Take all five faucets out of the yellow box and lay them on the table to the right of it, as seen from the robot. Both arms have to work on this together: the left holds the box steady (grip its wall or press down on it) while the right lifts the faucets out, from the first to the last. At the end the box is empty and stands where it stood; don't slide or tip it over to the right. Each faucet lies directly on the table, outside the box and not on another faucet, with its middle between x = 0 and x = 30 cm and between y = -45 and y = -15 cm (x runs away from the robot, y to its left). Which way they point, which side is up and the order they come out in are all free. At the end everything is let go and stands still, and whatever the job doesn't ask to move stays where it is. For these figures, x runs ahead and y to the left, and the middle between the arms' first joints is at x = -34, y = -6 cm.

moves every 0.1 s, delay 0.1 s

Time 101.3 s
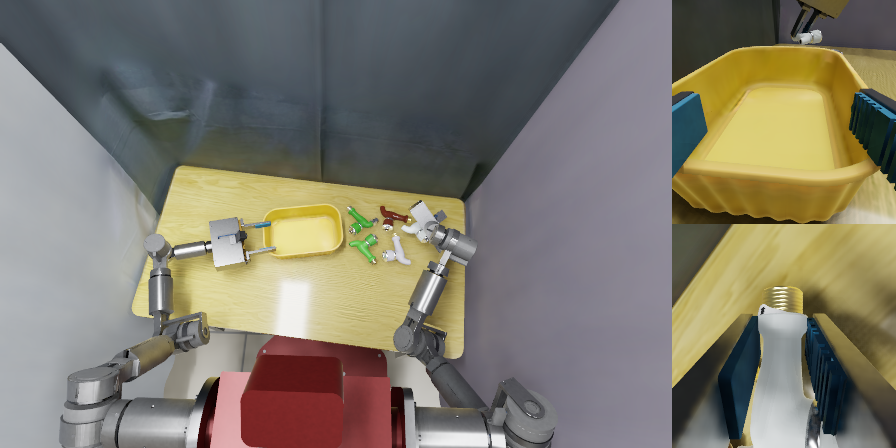C568 R573770366516585550558533426023e546729270 L454764350596513524525499403074e398742271

R499514499 L498505499
R500514499e517513498 L498505499
R500509500e521513500 L499505499
R502505499 L499505499
R501504500 L499505499
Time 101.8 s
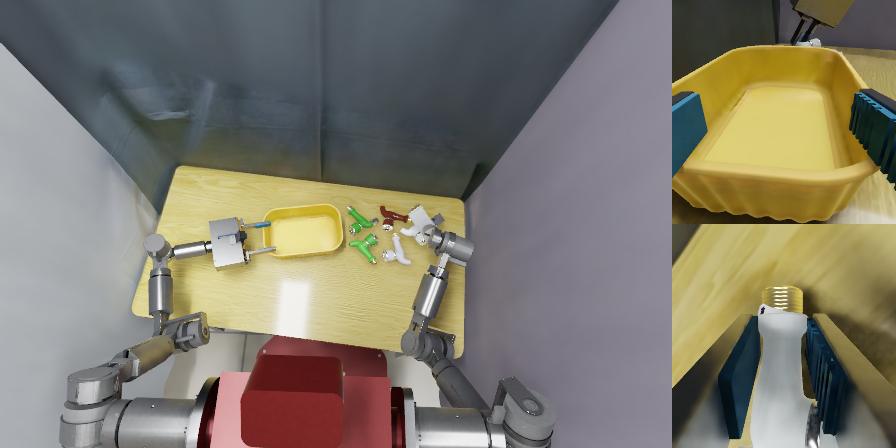C568 R573777365516586549559532426023e551733269 L454764350596513524525499403074e398742271

R500503500499500500517e509503502 L499505499
R500501500499500500517e509503502 L499505499
R501500500500500500510 L498505499
L498505499
L499505499
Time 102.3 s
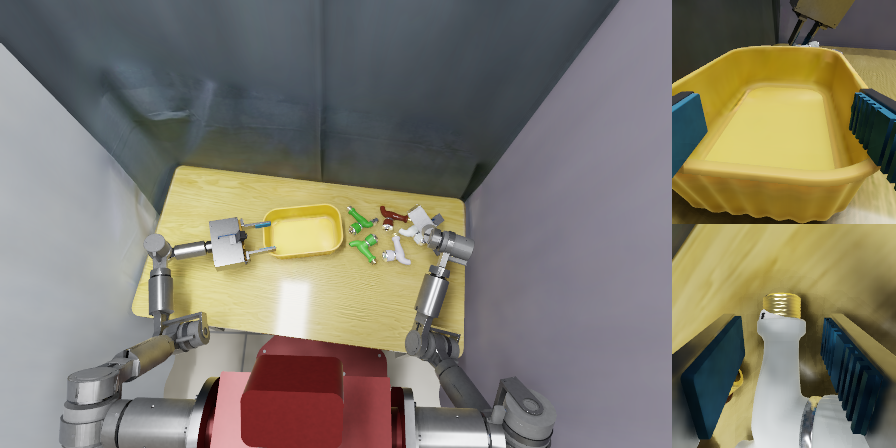C568 R573777366515586549559532426039e553733270 L454764350596513524525499403074e398742271

L499505499
R500476500 L499505499
R500452500 L499505499
R497451498 L499505499
R494461494e508493513 L498505499
R492465491e512495513 L499505499
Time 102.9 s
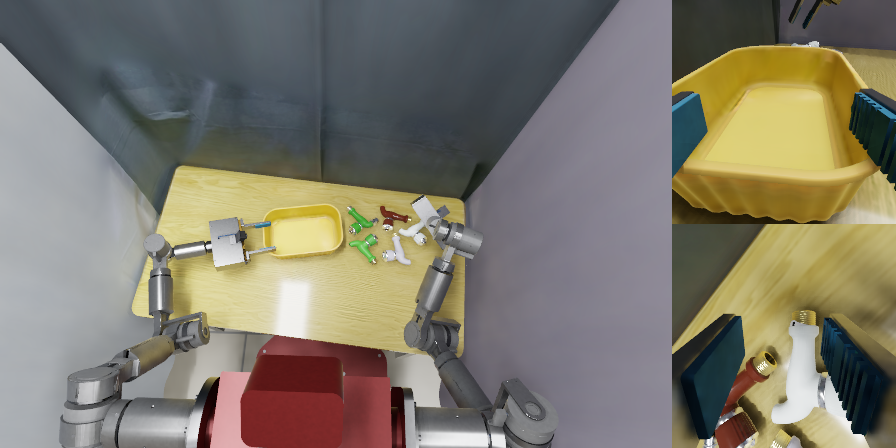C568 R571759364515586549559532426039e552729275 L454764350596513524525499403074e398742271

R494464491 L499505499
R497479496 L499505499
R499494500 L499505499
L499505499
L499505499
